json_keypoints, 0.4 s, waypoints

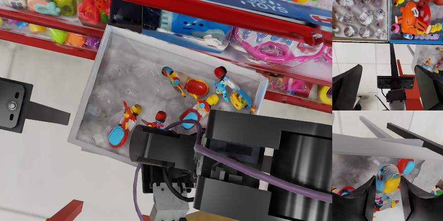R -27 -4 93, -29 33 -90, -15 91 38, 38. L 276 360 538, 45 1 -89, 3 -100 1, 87. Camera -5 5 948, 7 -2 -100, 22 -98 4
{"right": {"points": [8.7, -43.9, 200.1, -22.2, -30.7, 81.3, -30.9, 22.3, 103.7]}, "left": {"points": [222.2, 359.6, 645.5, 277.6, 306.9, 538.7, 274.6, 413.9, 538.0]}}

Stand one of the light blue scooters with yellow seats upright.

{"right": {"points": [13.4, -39.3, 158.5, -22.3, -13.5, 46.5, -25.4, 5.0, 53.5]}, "left": {"points": [222.0, 359.6, 645.7, 277.4, 306.9, 538.8, 274.5, 413.8, 538.2]}}
